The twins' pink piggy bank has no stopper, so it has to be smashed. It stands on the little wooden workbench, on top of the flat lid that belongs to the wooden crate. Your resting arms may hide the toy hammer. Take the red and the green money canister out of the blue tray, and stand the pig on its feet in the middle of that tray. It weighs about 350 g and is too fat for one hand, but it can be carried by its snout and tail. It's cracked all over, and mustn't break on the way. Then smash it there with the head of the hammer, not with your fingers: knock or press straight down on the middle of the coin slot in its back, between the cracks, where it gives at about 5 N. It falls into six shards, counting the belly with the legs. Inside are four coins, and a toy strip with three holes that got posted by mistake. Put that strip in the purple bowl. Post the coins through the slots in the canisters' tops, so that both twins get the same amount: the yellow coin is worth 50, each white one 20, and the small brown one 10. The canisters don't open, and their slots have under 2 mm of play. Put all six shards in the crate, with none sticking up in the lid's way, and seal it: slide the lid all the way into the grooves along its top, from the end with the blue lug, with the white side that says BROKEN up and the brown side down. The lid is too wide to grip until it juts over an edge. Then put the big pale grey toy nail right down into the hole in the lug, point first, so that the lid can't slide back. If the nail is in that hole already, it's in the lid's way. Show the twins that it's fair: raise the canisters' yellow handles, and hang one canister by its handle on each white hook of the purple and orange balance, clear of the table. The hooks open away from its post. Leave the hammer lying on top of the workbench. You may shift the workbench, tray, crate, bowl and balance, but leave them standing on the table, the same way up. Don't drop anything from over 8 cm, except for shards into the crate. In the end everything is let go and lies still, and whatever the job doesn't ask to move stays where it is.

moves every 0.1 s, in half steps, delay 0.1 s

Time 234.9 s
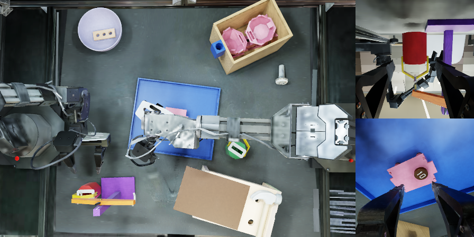C586 R492698269510599513418501558038 L430696229501536407600501501060

R486494496501500507500
R489492496499502506500
R489486496499502506500
R489486496
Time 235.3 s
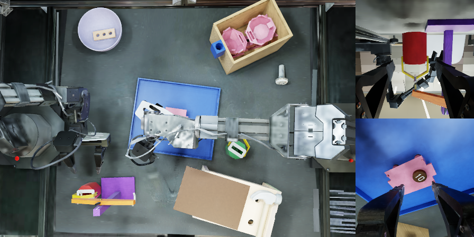C586 R492700269510599513418500558038 L430696229501536407600501501060

R489482496501500507500
R488480497501500507500
R488480494499500508500
R489480496501500507500
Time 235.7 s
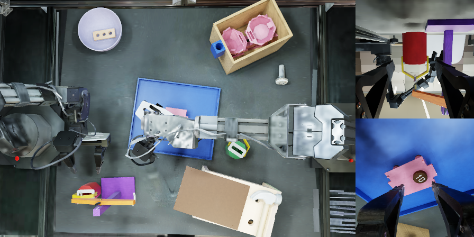C586 R492700269510599513418500558038 L430696229501536407600501501060

R490482497
R492482499
R493482501
R497490502
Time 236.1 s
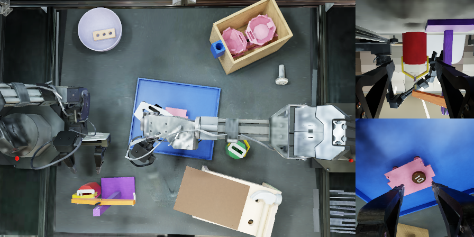C586 R491699269508599513418499558038 L430696229501536407600501501060

R498494501
hold
hold
hold
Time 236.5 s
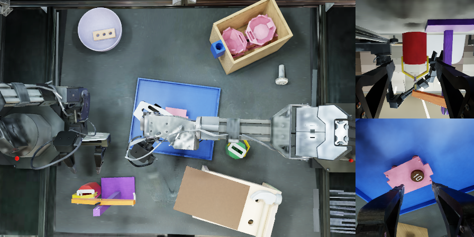C586 R491698269507599514418498558038 L430696229501536407600501501060

R500512500
R499520498
R500526500
R504528499
R507532499
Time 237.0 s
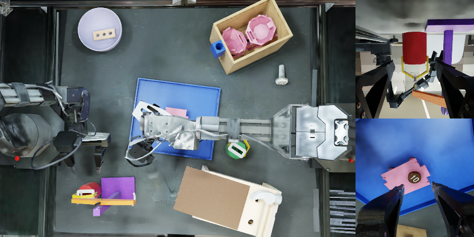C586 R489698269504599514419496558038 L430696229501536407600501501060

R512538499499500493500
R512540499499500493500
R512540499499500493500
R512542499499500493500
